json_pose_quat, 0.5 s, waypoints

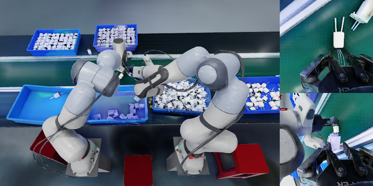R 497 42 172, 49 55 -67, -42 -53 -74, 38. L 627 112 17, 0 1 -100, 50 86 0, 36. Camera -187 -21 1097, 49 0 -87, -2 -100 -1
{"right": {"position": [0.497, 0.042, 0.172], "rotation": [0.375, -0.860, 0.312, -0.150], "gripper": 0.038}, "left": {"position": [0.627, 0.112, 0.017], "rotation": [0.000, -0.261, -0.965, -0.003], "gripper": 0.036}}

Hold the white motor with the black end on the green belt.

{"right": {"position": [0.498, 0.044, 0.171], "rotation": [0.378, -0.859, 0.312, -0.148], "gripper": 0.000}, "left": {"position": [0.628, 0.114, 0.018], "rotation": [0.002, -0.260, -0.966, -0.001]}}
